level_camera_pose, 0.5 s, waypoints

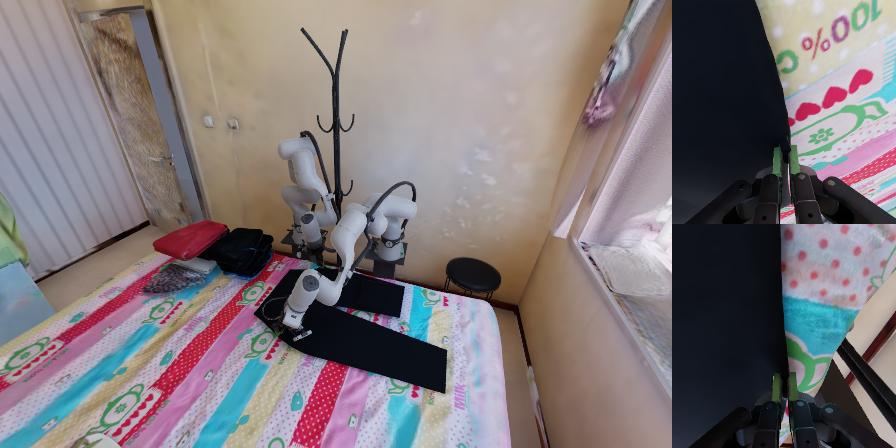R -93 1006 1285, 18 98 11, -2 -11 99, 9. L -263 1015 835, -46 88 8, -66 -29 -70, 9. Camera 1041, -1 49 87, 100 1 0
R477751571518598511498489599009 L434754459454588508434471430009

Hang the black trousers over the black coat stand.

R453712570493599510466489593000 L451713447440580503464477410000
